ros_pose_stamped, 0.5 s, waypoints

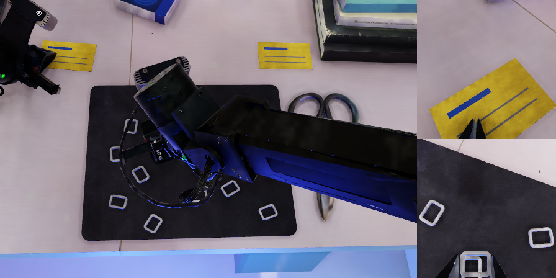R 359 -3 43, 53 20 -82, 35 -94 0, 24. L 515 193 12, 60 -49 -63, -64 -77 -1, 0. Camera 4 -7 703, 46 -7 -89, -4 -100 5
right_pose: {position: {x: 0.3590, y: -0.0033, z: 0.0429}, orientation: {x: -0.939, y: -0.171, z: -0.294, w: 0.051}}
right_gripper: {position: 0.0236}
left_pose: {position: {x: 0.5147, y: 0.1933, z: 0.0116}, orientation: {x: 0.850, y: -0.307, z: 0.405, w: 0.141}}
left_gripper: {position: 0.0000}

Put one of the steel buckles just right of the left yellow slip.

right_pose: {position: {x: 0.4162, y: 0.0216, z: 0.0440}, orientation: {x: -0.933, y: -0.205, z: -0.290, w: 0.061}}
right_gripper: {position: 0.0000}
left_pose: {position: {x: 0.5098, y: 0.1959, z: 0.0029}, orientation: {x: 0.858, y: -0.303, z: 0.391, w: 0.136}}
